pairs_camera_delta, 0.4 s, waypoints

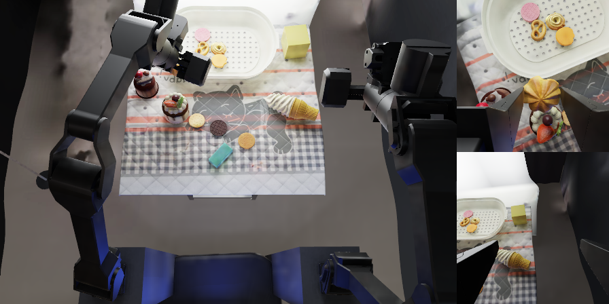R 249 -140 649, 1 -53 85, 100 3 1, 86. L -122 -204 827, 11 -5 99, 92 38 -9, 37. Camera 862, 1 -31 -95

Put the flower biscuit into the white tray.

R: position x=+0 y=+0 z=+0 rotation rx=+0.0 ry=+0.0 rz=-0.1 | L: position x=+52 y=-71 z=+34 rotation rx=+8.6 ry=+3.7 rz=-5.1 grip=-6
